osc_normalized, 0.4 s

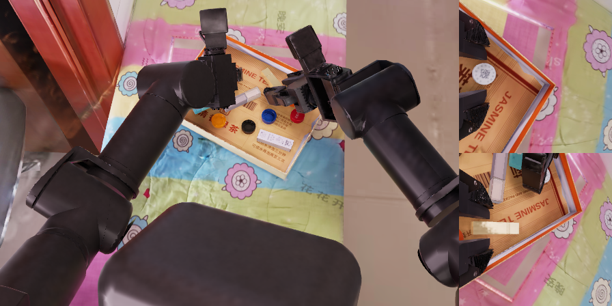R 627 -48 32, 49 41 -77, 64 -77 0, 27. L 641 96 27, 54 11 -84, 20 -98 0, 40. Camera 51 3 1002, 39 4 -92, 10 -99 0

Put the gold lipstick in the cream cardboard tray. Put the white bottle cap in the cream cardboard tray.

[-0.062, -0.062, 0.404, -0.004, 0.004, -0.001, 0.28, -0.057, 0.054, 0.421, 0.007, 0.001, -0.002, -0.02]
